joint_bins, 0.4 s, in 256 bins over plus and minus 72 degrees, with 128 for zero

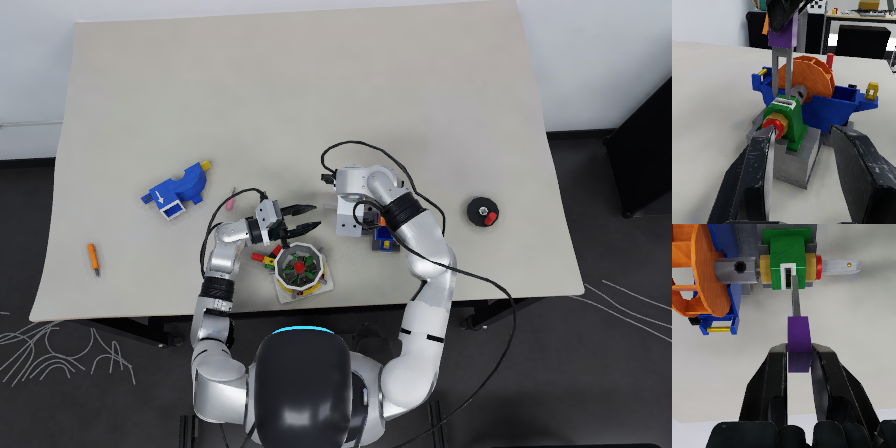R joints -97 -34 77 42 -18 -52 72, 380 -67 165, 35 -2 -94, 8 100 1, 12. L joints -31 22 -11 22 -21 8 -63, 343 10 115, 28 -95 -9, -96 -29 2, 31. Camera -10 -36 1051, 34 0 -94, -1 -100 -1

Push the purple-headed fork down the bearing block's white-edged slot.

129 128 128 127 126 129 127 0 128 128 128 128 128 128 128 98
